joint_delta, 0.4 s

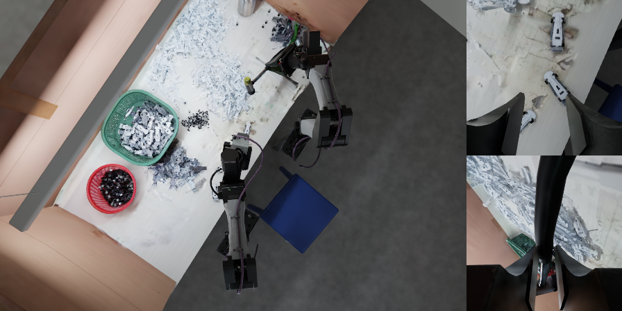R joints -53 74 45 -35 -34 56, 253 -379 115, 67 6 -74, -73 21 -64, 19. L joints -52 74 44 -17 12 11, 181 -32 98, 25 -66 -71, -93 -37 2, 49. Camera 156 35 1294, 3 -4 -100, -84 -54 0

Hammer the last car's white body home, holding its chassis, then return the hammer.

R490535571368607635481 L501502498521509507501
